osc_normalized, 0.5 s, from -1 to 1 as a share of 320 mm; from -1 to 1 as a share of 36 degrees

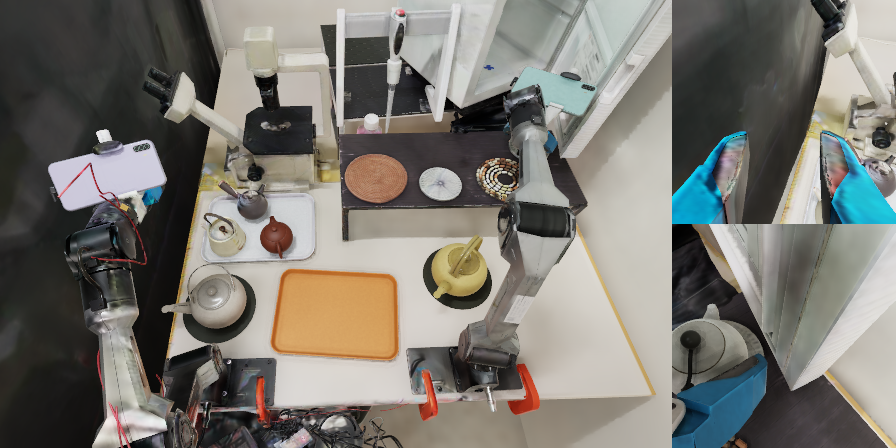R 505 -516 204, 44 -56 -70, -68 -72 14, 97. L 317 392 312, 82 29 -49, 31 -95 -3, 56. Camera -182 11 905, 54 -2 -84, -5 -100 -1

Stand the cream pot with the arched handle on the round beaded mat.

[-0.062, 0.076, 0.104, -0.012, -0.015, 0.015, -0.31, 0.000, 0.000, 0.000, 0.000, 0.000, 0.000, 0.21]
